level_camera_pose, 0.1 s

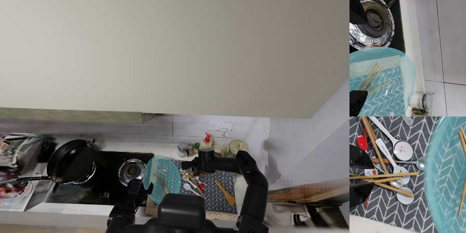R 167 1278 553, -11 99 8, -20 -10 97, 23. L -185 1208 462, 14 57 81, 98 3 -19, 105. Camera 1390, 1 76 65, 100 -2 0
R542819388489599508480490597023 L454802365514557581598503481105

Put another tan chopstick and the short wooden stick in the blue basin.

R544820390490599509476489597024
